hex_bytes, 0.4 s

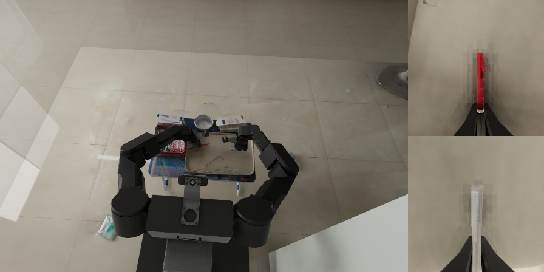R 223 1219 664, 1 100 1, 11 -1 99, 8. L -13 1236 695, 42 90 8, 17 0 -98, 7. Camera 1248, 1 85 52, 100 -1 0

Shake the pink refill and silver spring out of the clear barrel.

7F380085F803803800F4380A7FF7F780980F803FB8
